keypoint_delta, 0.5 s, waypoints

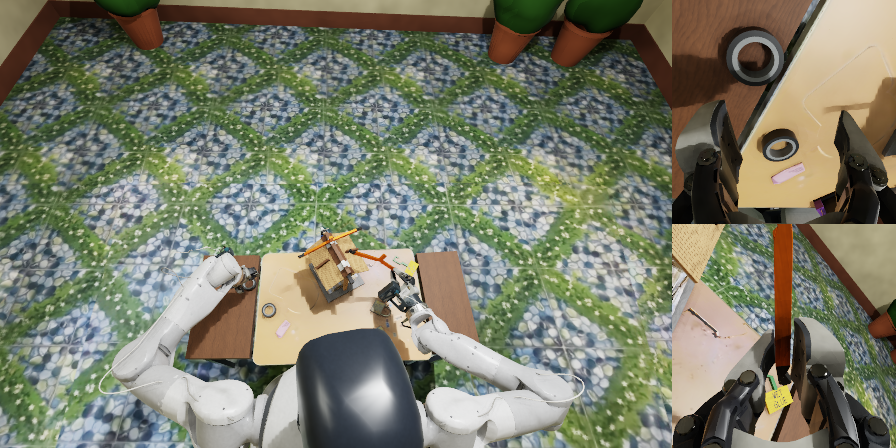R 228 1124 401, -37 18 91, 68 -62 39, 11. L -297 1235 402, 15 97 21, 82 -24 52, 73. Camera 1324, 2 89 46, 100 -2 0

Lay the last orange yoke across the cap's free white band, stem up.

R470459540456472476424473463 L494531532475531449455487455
